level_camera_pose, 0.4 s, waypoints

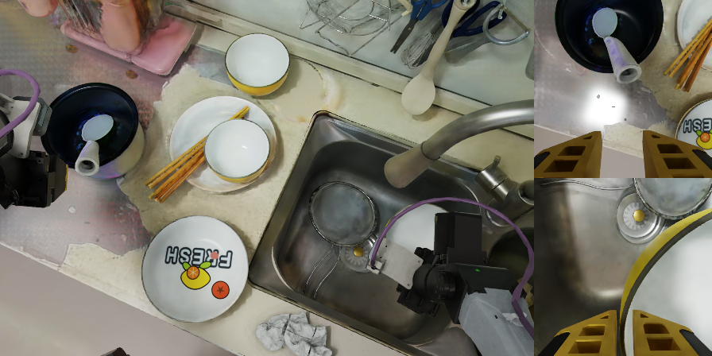R 254 805 115, -7 98 19, 47 -14 87, 6. L -301 584 225, 5 91 41, 100 -1 -10, 24. Camera 809, 1 94 35, 100 -1 0
R564701279493598519547486587006 L425646306505591541600499490024

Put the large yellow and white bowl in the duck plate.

R553685272486597520546488588000 L425646306505591541600499490026
